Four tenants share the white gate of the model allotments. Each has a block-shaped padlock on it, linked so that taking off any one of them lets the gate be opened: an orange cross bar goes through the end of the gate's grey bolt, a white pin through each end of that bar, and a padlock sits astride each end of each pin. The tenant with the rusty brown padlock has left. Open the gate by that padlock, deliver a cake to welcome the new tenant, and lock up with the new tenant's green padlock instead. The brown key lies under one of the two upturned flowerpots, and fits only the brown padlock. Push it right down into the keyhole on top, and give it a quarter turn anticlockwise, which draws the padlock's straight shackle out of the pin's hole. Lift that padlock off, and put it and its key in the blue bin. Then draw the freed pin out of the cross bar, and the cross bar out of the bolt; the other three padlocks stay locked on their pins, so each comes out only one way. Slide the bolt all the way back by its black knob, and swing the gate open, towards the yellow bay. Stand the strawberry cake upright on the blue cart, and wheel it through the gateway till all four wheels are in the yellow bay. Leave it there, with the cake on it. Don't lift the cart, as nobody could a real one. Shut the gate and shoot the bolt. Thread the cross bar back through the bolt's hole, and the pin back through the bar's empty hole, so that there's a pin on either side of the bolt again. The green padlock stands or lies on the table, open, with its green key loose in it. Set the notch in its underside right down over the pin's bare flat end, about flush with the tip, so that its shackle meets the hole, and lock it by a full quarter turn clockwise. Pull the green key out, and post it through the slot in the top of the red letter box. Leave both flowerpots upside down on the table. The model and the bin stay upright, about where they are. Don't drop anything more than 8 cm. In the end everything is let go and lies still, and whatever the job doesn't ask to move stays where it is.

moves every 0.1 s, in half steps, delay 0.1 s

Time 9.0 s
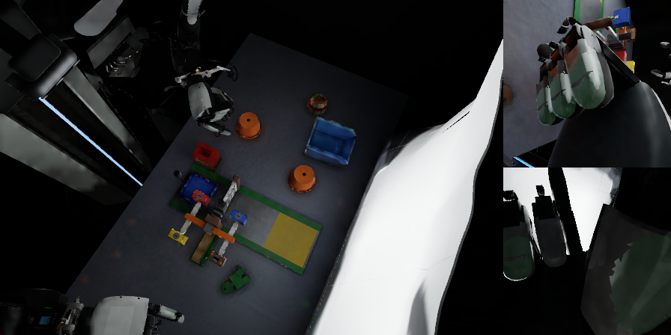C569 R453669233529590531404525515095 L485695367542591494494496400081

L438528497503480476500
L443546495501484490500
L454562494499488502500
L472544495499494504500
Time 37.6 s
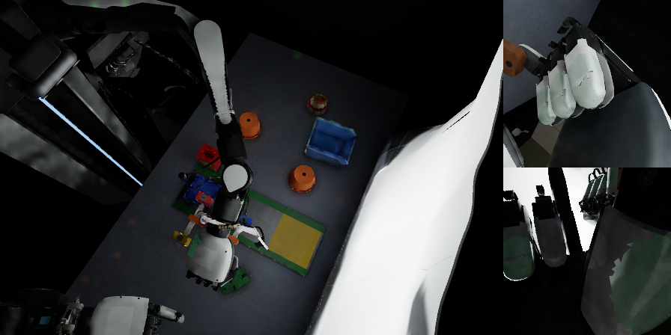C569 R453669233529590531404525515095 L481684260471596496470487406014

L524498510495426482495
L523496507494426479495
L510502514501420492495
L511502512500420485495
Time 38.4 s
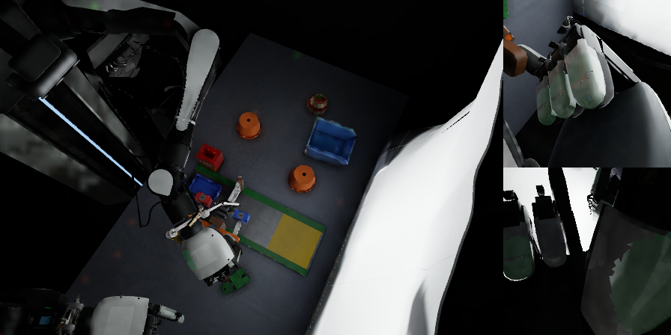C569 R453669233529590531404525515095 L484683262496597477549482415011

L492494499497422482500
L486494498499436485500
L484492497500446487500
L489492496501470492500
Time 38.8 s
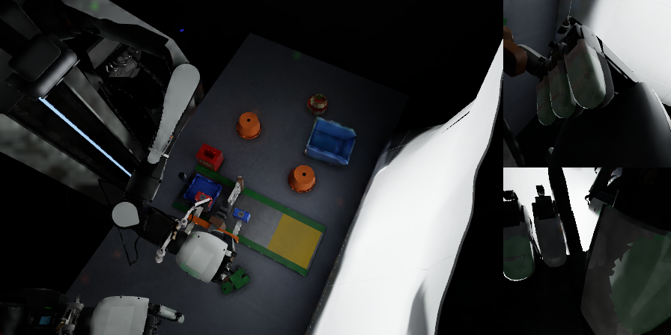C569 R453669233529590531404525515095 L483683262516596477583474451010

L492494498502488494500
L501492503499496496500
L508492507499494496500
L510492507502494494500
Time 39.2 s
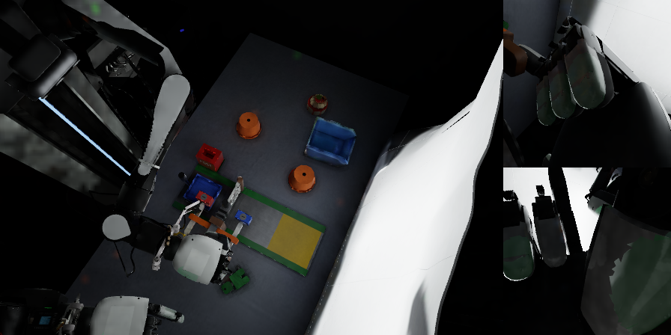C569 R453669233529590531404525515095 L482684262519596479587474458010

L512490508502496494500
L510492507501496496500
L512492508501496496500
L512492508502496494500
L512492508502494494500
L512490508502494494500
L511490506499496496500
L510492507499496496500
L512490508502494494500
L512490508502494494500
L512492508502496494500
L513492506502496494500
L513490506502496494500
L512490508499496496500
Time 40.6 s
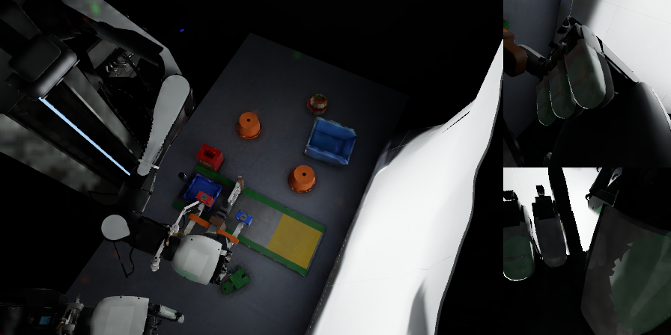C569 R453669233529590531404525515095 L481684262519596479587474458010

L512492508499494496500
L514492509502494494500
L514490509502494494500
L512490508502496494500
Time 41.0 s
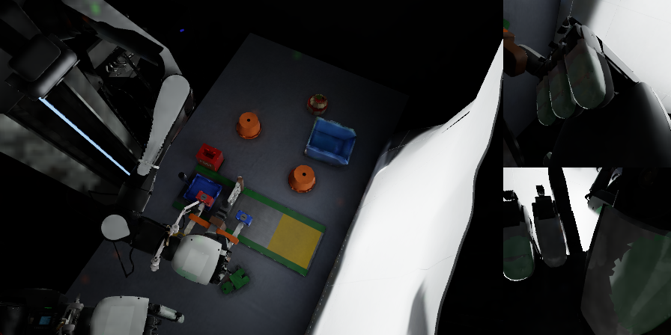C569 R453669233529590531404525515095 L481684262519596479587474458010

L512492508502496494500
L514492509500494494500
L514490509500494494500
L514490509501494496540
L513490506501496496540
L514490509502496494540
L514492509502494494535
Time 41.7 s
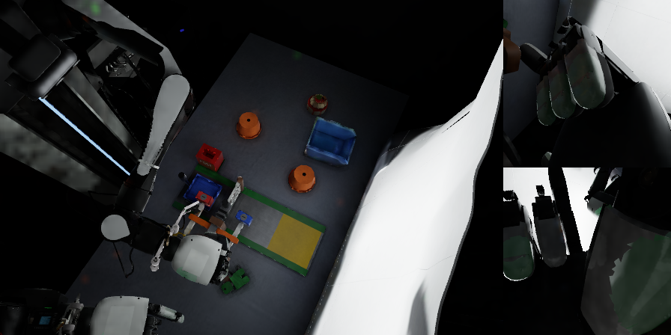C569 R453669233529590531404525515095 L481683261519596478587474458032

L514492509502494494526
L512492508502494494516
L512492508500494494510
L514492509500494494507
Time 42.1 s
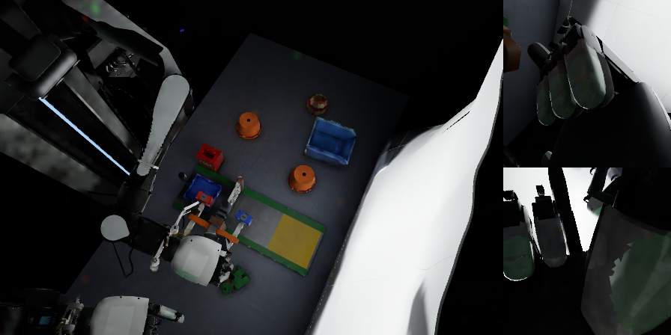C569 R453669233529590531404525515095 L481683261518596478587474458055

L513492511502496494506
L513492511502496494505
L515492511502494494505
L517492514503502511505
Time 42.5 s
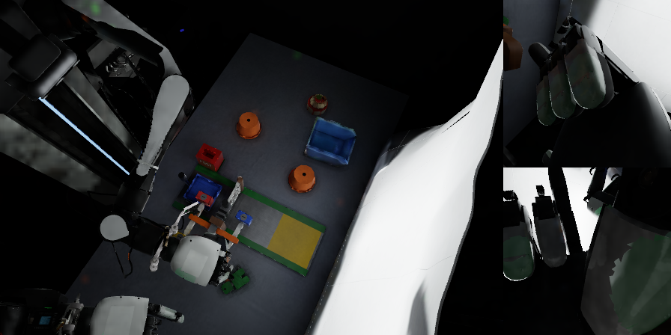C569 R453669233529590531404525515095 L481683261518596478587474458057

L520490515505508531505
L532492519505506529505
L546492521503500518500
L540512521504494508500
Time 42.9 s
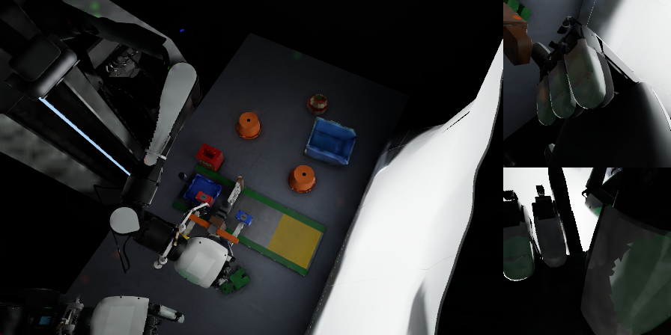C569 R453669233529590531404525515095 L479684261497598480586492450058

L528530517504494501500
L521520513504494495500
L515506511504496495500
L515496507502496494500
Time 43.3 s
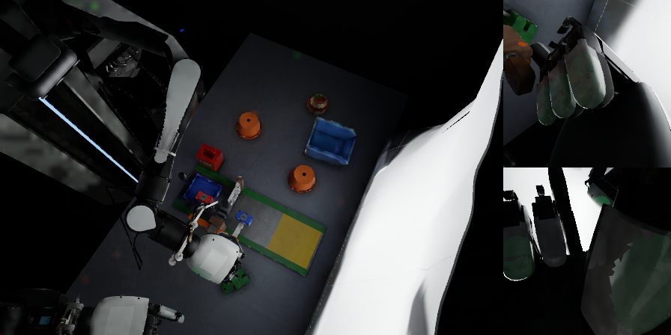C569 R453669233529590531404525515095 L482689263493598481587497450058

L517492505502496494500
L518492508502496494500
L518492508502494492500
L518492508502494492500
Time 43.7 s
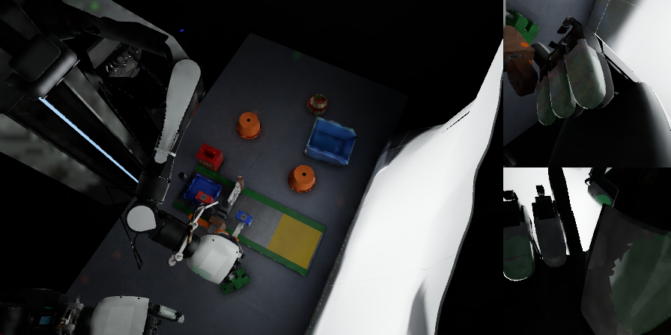C569 R453669233529590531404525515095 L482689263493598481587497450058

L517492507502496494500
L517492507502496494500
L518492508502496494500
L518492508502496492500
L518492508502494492500
L516492509502494494500
L516492509502496494500
L518492508502496494500
L520496510502496494460
L521498513502494494460
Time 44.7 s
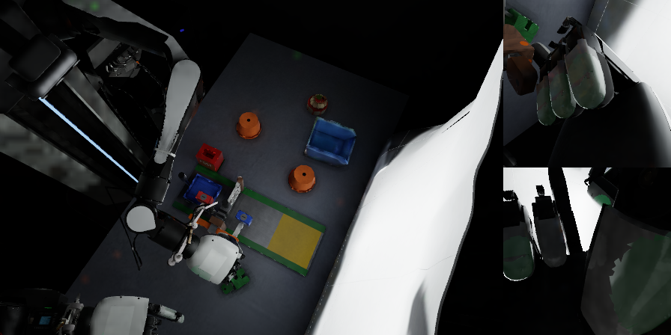C569 R453669233529590531404525515095 L482689263493598481587497450053

L522496511502494492460
L520494510504496493465
L518496510504496495465
L518494510502494494465
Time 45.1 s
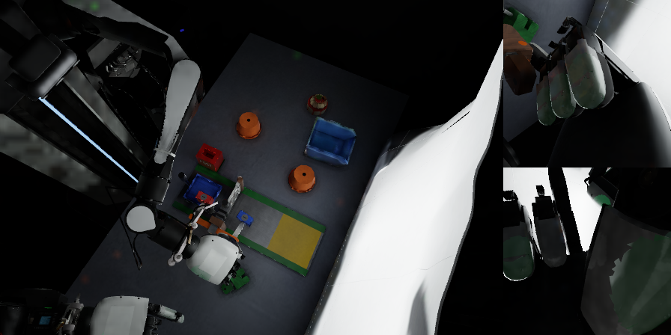C569 R453669233529590531404525515095 L481689262493598481586497450039

L518484510502494492490
L517474507502496492490
L517468507502496494490
L515462505502494494490
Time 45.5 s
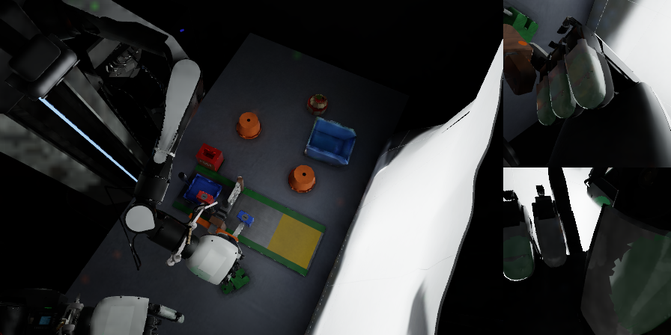C569 R453669233529590531404525515095 L481688262493598481586497449039

L518456508502494494490
L518450508502494494490
L519462506500496494490
L521478507501494492490
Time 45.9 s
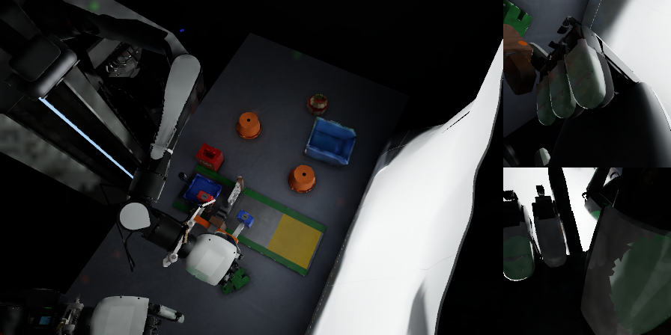C569 R453669233529590531404525515095 L481682262492598481586498450039

L520490510502494492490
L520492510502494494490
L518492510502496494490
L518492510502496492490
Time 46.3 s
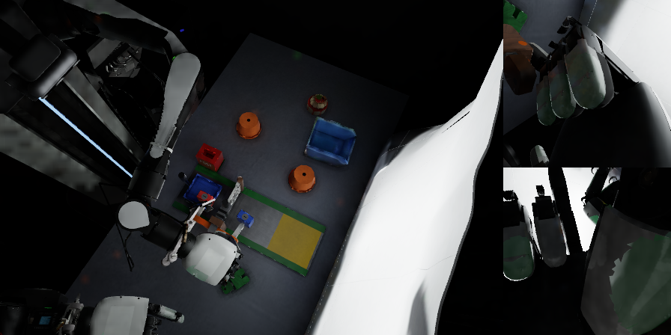C569 R453669233529590531404525515095 L481681262492598481586497450039

L518492510502494492490
L518492508502494494490
L518492508502496494490
L518492510502496494490
L518492510502494492490
L520492510502494492490
L518492508502496494490
L518492508502496494490
L518492510502494494490
L520492510502494492490
L520492510502494492490
L540484532502492494490
L560474555501490496490
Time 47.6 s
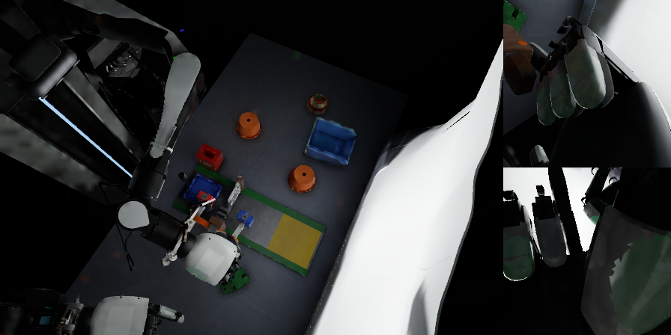C569 R453669233529590531404525515095 L481681263492598481586497450039

L595460585499484496490
L622448606495480494490
L638448621495476494490
L641452631497476495490
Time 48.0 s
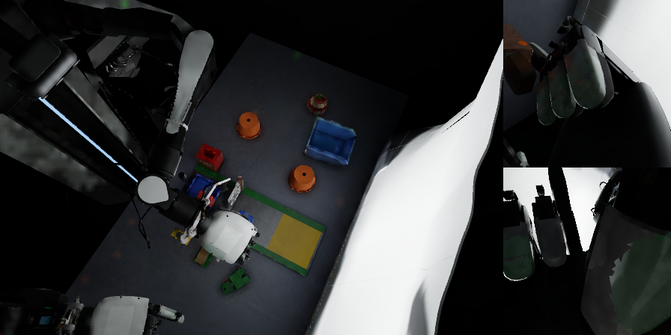C569 R453669233529590531404525515095 L491675274491597478588497453039

L634462626497476497490
L625472622497476497490
L604482602499480496490
L584488585499484496490
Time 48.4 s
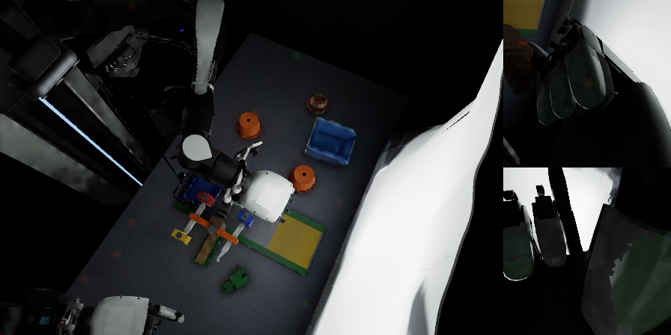C569 R453669233529590531404525515095 L510670292492596474592497461039

L584490587499484496490
L588492593499484496490
L594494601499484496490
L600494609501482496490
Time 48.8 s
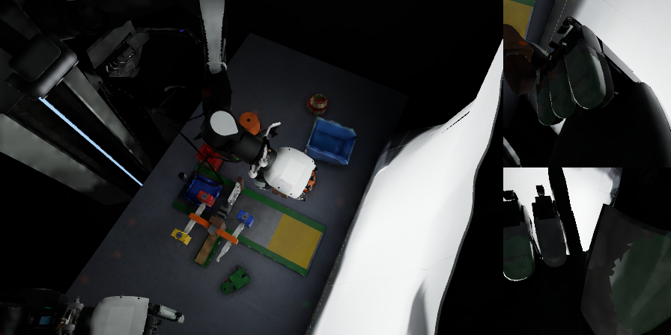C569 R453669233529590531404525515095 L521669303492595470593497465039

L590496600501482496490
L577496587501482496490
L582504593501484496490
L593512605501482496490
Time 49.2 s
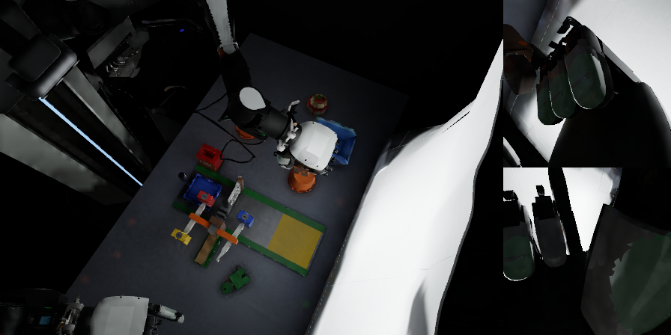C569 R453669233529590531404525515095 L535670316494594467596496471039

L604530617499480496490
L615542633501478496490
L614548637503480497490
L610548629502480494490
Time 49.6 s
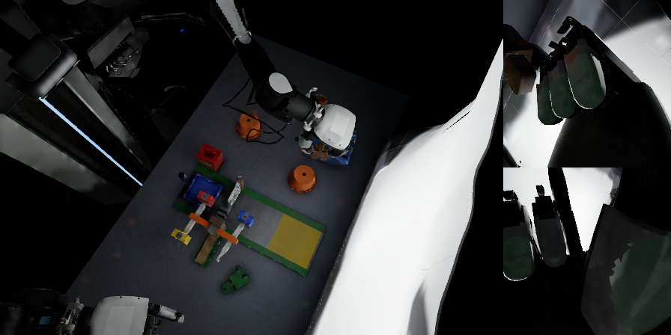C569 R453669233529590531404525515095 L550677332495592462598497478039

L591546609504484493490
L574544591508488494490
L550554560508492496490
L528568532509496499490
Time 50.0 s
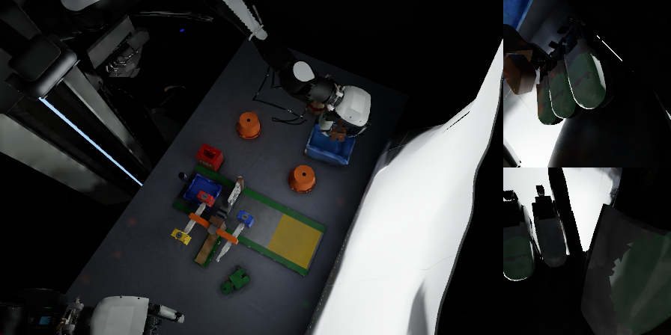C569 R453669233529590531404525515095 L566686349499591458599495488039

L514572515511500497490
L507570504509500497490
L506542506509502497490
L510514509510500495490
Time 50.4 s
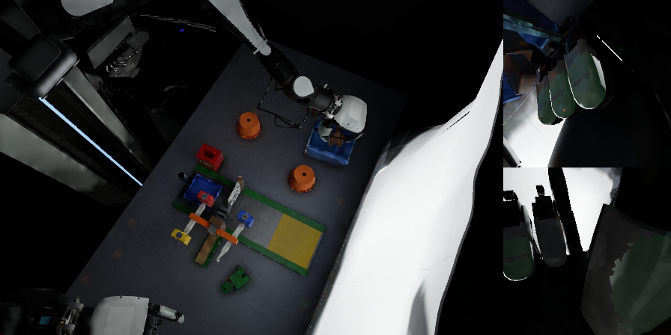C569 R453669233529590531404525515095 L567700350498591458599497488039

L512498510508498494490
L517490518506496494490
L517488518504496493490
L515490517504496493490
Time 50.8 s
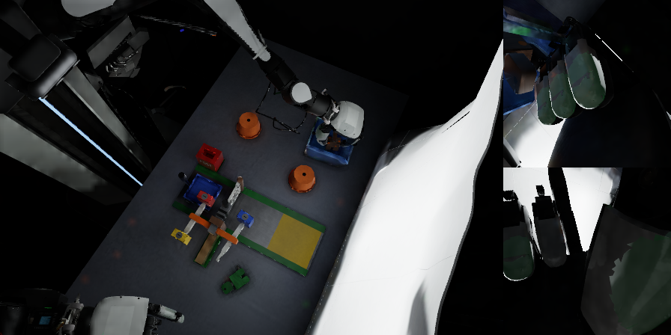C569 R453669233529590531404525515095 L566702349496592460599498486039

L515490517506496494490
L517490520506496494490
L515490517506496494490
L515490517506498494490
